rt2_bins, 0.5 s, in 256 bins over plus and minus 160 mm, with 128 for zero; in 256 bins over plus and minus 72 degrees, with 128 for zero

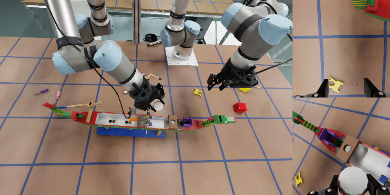R 575 109 213, 14 59 -79, 49 -74 -47, 46. L 477 400 220, 0 0 -100, 1 -100 0, 56. Camera 816 17 706, -50 7 -86, 2 100 6

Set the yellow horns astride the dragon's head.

0 143 161 135 114 88 153 239 128 128 128 128 128 128 93
